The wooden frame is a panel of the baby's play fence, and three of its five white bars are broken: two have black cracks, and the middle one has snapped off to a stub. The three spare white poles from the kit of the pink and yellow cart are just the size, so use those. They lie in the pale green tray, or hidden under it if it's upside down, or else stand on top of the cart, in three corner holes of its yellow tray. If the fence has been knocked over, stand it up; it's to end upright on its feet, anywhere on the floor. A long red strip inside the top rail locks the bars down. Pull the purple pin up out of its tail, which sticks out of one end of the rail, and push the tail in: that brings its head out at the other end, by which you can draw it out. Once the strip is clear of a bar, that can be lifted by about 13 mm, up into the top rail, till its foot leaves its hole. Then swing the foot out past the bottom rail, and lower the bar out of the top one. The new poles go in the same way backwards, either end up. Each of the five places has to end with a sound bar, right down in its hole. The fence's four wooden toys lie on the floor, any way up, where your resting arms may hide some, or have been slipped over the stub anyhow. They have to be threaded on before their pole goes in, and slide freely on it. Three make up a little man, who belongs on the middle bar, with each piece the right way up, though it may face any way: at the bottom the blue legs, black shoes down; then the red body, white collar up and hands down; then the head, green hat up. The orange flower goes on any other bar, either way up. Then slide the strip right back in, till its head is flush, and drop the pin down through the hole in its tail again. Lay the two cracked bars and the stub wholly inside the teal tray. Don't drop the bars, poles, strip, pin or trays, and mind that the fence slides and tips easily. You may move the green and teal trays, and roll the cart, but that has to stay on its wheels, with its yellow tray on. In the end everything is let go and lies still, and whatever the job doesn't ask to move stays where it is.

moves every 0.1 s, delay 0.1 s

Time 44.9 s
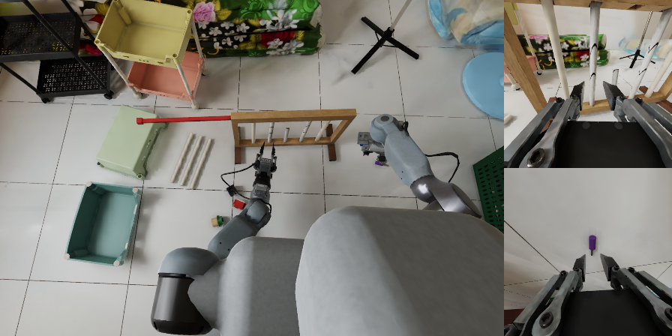C575 R646789339541590488523502597030e628680268 L518763352515510598599501485034e455704221

L506502523
L504502520e500502523
L503503516e497501522
L504501510
L504501507
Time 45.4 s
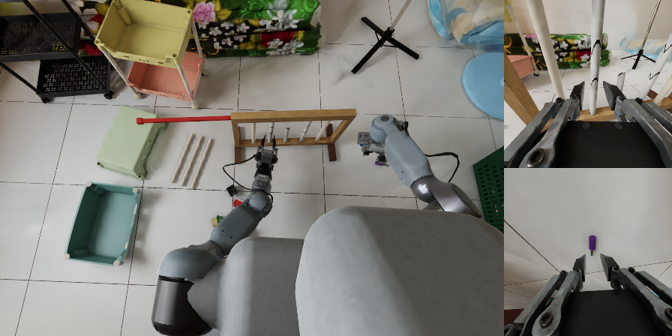C575 R646789339541590488523502597030e628680268 L520764361514510598599501485034e456705230

L503502507
L504501508e498500513
L503501507e496499514
L503500507
L503501507
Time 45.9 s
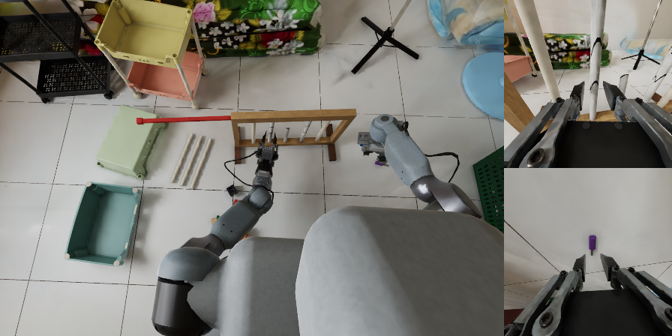C575 R646789339541590488523502597030e628680268 L521765365514510598599501485034e456705235

L502501504500500500466
L503500501500501500466
L502500500500501500477
L501500500500500500486
L501500500500500500486
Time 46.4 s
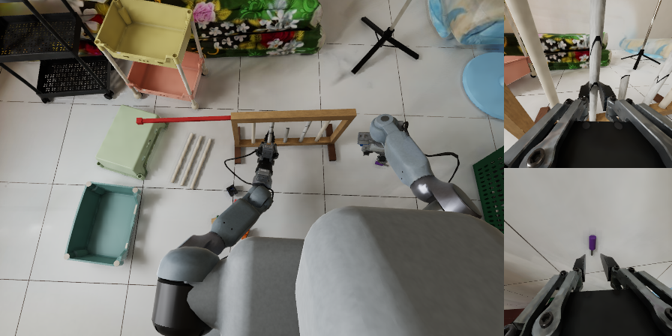C575 R646789339541590488523502597030e628680268 L521765366515510598599501485016e456705236

L501500500500500500486
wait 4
L501497500
L500493500
L500490500
L499490499
L499494499e491498504
L499497499e493498505
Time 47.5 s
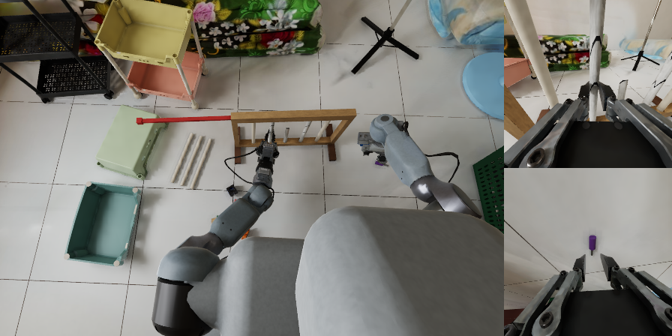C575 R646789339541590488523502597030e628680268 L521763366515510598599501485016e455705236

L501498497497500500490
L501498494493500500490
L501498490492500499490
L500497490492500499490
L500505493496500499490e493498500
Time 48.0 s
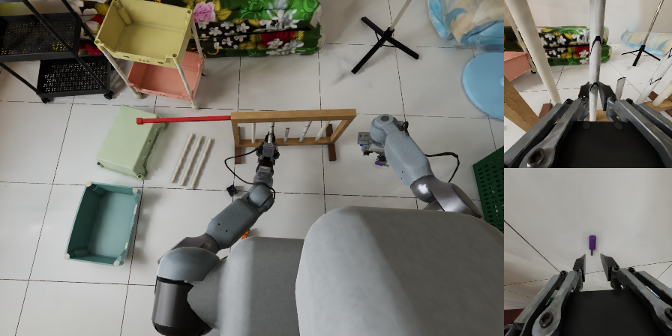C575 R646789339541590488523502597030e628680268 L521763363515520597599500485016e451704235

L500512497e499500505
L500520497
L500521497
L500514497
L500508497
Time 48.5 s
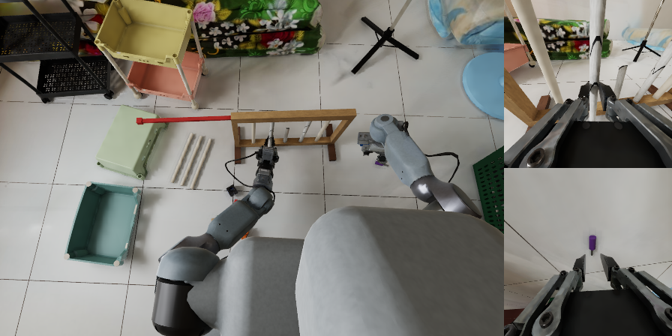C575 R646789339541590488523502597030e628680268 L521769361514521597599499486016e451704236

L501502495
L502501491e494498501
L502501477e490497492
L503499467
L503500473
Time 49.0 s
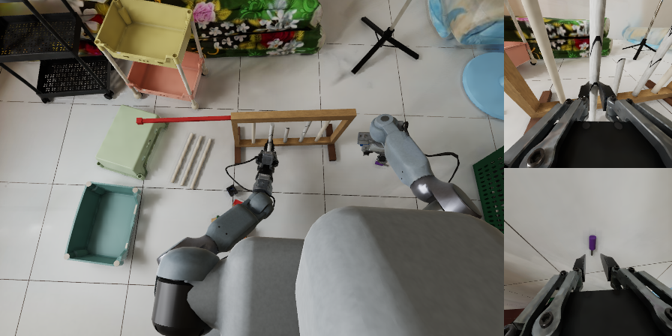C575 R646789339541590488523502597030e628680268 L521771356514521597599499486016e450703234

L498497476497500500490
L490491477496499501490
L479484478493498500490
L470479483489497500490
L466475489490496500490
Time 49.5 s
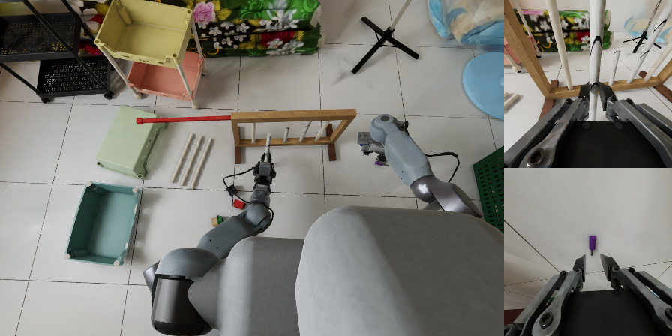C575 R646789339541590488523502597030e628680268 L515769343512531594599500488016e441700226

L471475490492497500490
L471480488492498500490
L480486493495499500490
L479488494495499500490
L473490490493498500490
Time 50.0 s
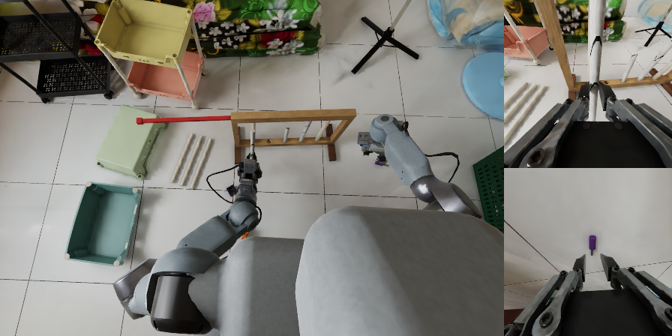C575 R646789339541590488523502597030e628680268 L501760339507544589600499492016e427691220

L465487490493498501490e477480488
L479490493495499501490
L478491493495499500490
L472492490494499500490
L464491490494499501490
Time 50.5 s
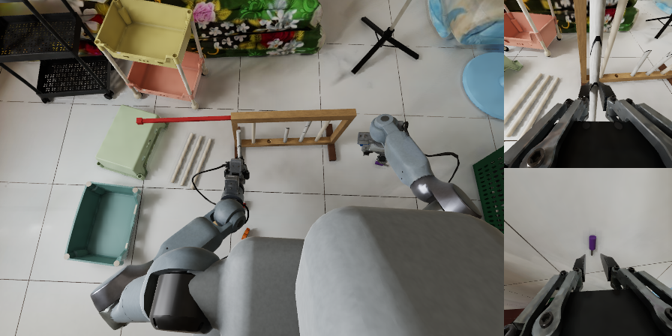C575 R646789339541590488523502597030e628680268 L487757334504555584600499495016e418684217

L479493493496500500490
L478494493496500501490
L472496490494500501490
L465494490493500501490
L478495493496500500490
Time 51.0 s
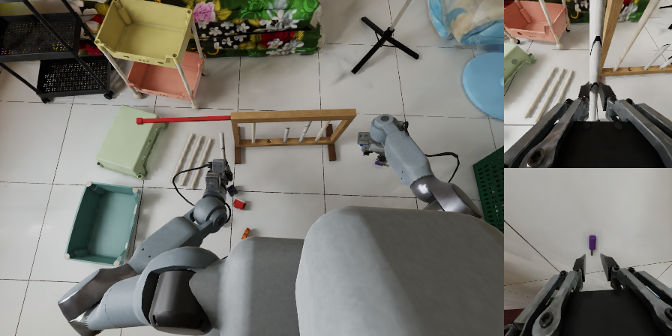C575 R646789339541590488523502597030e628680268 L472755330502563578600500497016e407672216

L478495494497500501490e488481495
L473498489494500500490e485475496
L464496490494500501490
L476496494496500501490
L477498493496500501490
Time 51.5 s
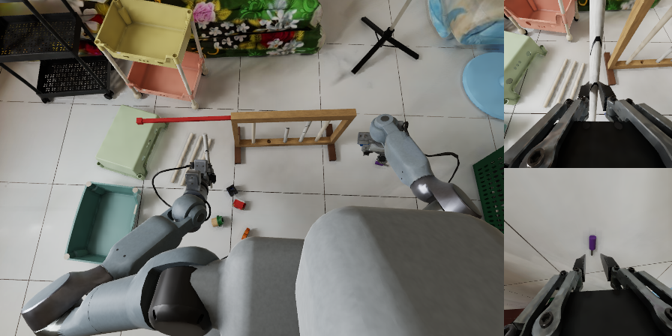C575 R646789339541590488523502597030e628680268 L457753326501570572600501498016e399658216

L473499490495500501490
L464498490494500502490
L477499493496500501490
L476500493497500501490
L471502488495500500490
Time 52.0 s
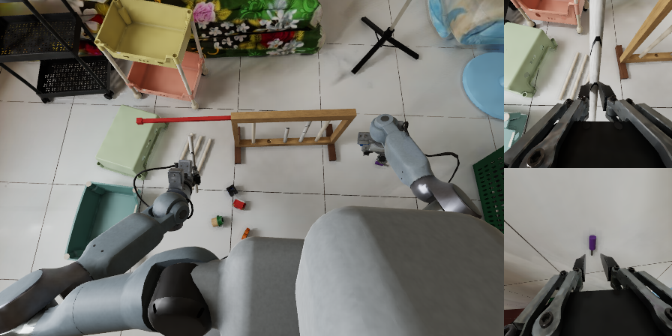C575 R646789339541590488523502597030e628680268 L445753322500575566600502498016e392644219

L462501489494500502490
L476500493496501501490
L476501492496501501490e498484497
L470503489495500501490e501489486
L462503488494499502490
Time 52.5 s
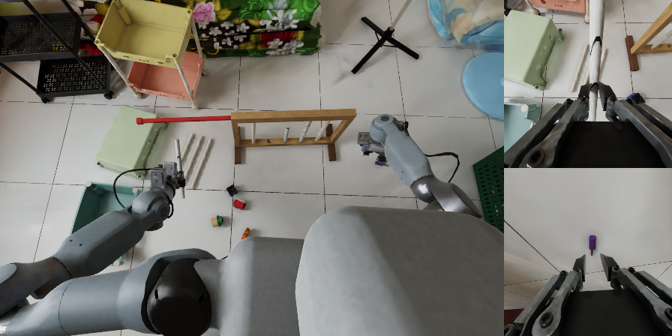C575 R646789339541590488523502597030e628680268 L431753317500580560600503497016e389631221

L475502491496499501490
L475501493496500501490
L471503489495501501490
L462503489495500502490
L475502492496499501490
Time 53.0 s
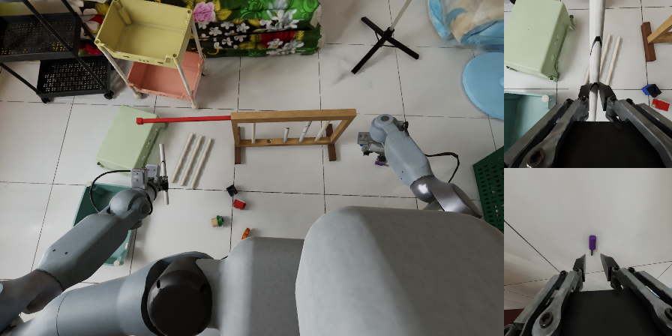C575 R646789339541590488523502597030e628680268 L416754312498585552600504496016e390628214

L475502493496499501490
L472504489495500500490
L462505486494500502490
L474503491496500502490
L475503492496500501490
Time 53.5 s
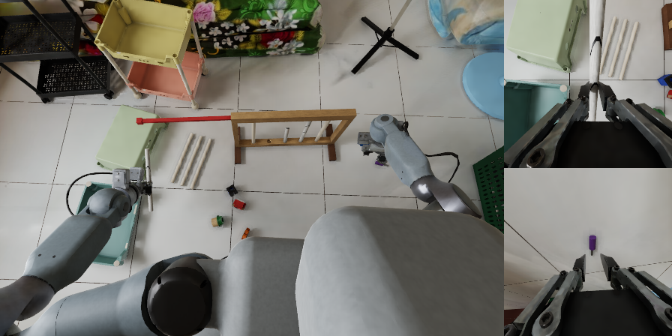C575 R646789339541590488523502597030e628680268 L401756308496589545600506496016e391627211

L471504488495500501490
L462505486494500502490
L476503491496500501490e497491508
L475504491496500502490e497490511
L472505488494501502490
